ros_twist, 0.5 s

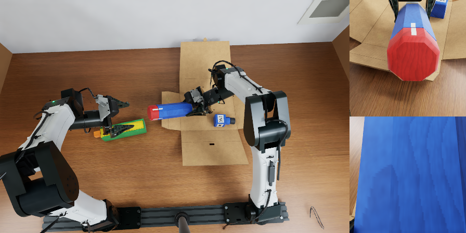R 388 -34 72, -22 88 -43, 97 24 0, 53. L 336 178 150, 21 -90 -38, -97 -23 1, 82. Camera 68 20 797, 37 -1 -93, -4 -100 -1

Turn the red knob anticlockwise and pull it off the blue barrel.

right_twist: {linear: {x: 0.001, y: 0.001, z: 0.000}, angular: {x: 0.00, y: 0.00, z: 0.00}}
right_gripper: {position: 0.012}
left_twist: {linear: {x: 0.000, y: 0.000, z: 0.000}, angular: {x: 0.01, y: -0.01, z: 0.00}}
left_gripper: {position: 0.082}
